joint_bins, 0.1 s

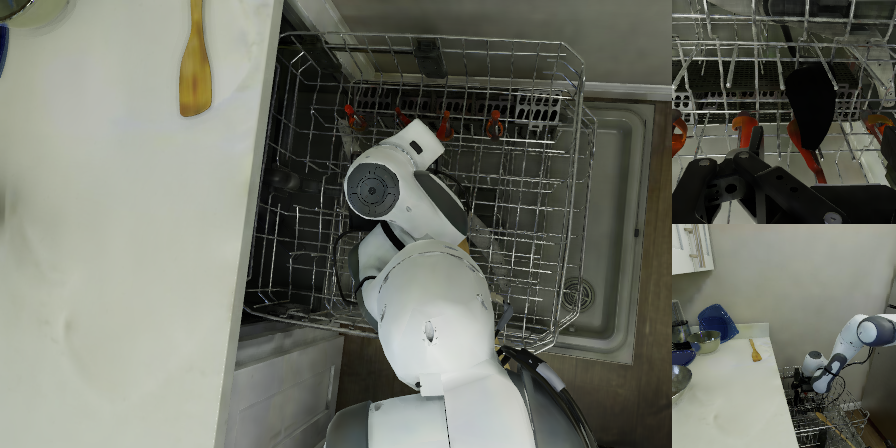R joints 6 57 6 -98 -37 173 50, 672 185 -257, 31 6 -95, 5 100 8, 85. Camera 455 0 856, 8 25 -96, 3 -97 -25

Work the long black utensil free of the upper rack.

128 129 128 129 128 128 128 247
